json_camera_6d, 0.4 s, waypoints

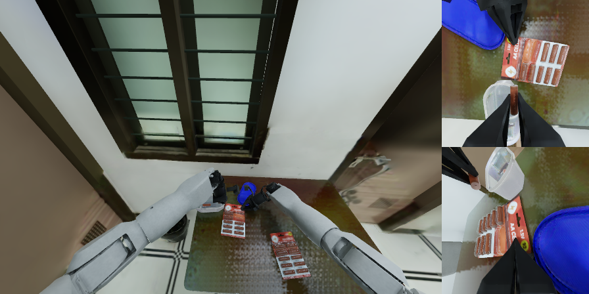R 129 361 825, -81 57 17, 22 3 97, 0. L 11 300 773, 23 76 60, 3 61 -79, 13. Base. Camera 804, 1 -79 -61
{"right": {"position": [0.129, 0.361, 0.825], "rotation": [-0.548, -0.823, 0.147, 0.221, 0.027, 0.975], "gripper": 0.000}, "left": {"position": [0.011, 0.300, 0.773], "rotation": [0.973, -0.197, -0.117, 0.030, 0.614, -0.789], "gripper": 0.013}, "base": [0.000, 0.000, 0.000]}

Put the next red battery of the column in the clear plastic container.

{"right": {"position": [0.136, 0.390, 0.829], "rotation": [-0.577, -0.796, 0.182, 0.254, 0.037, 0.966], "gripper": 0.000}, "left": {"position": [-0.017, 0.286, 0.788], "rotation": [0.978, -0.193, -0.079, 0.059, 0.620, -0.782], "gripper": 0.000}, "base": [0.000, 0.000, 0.000]}
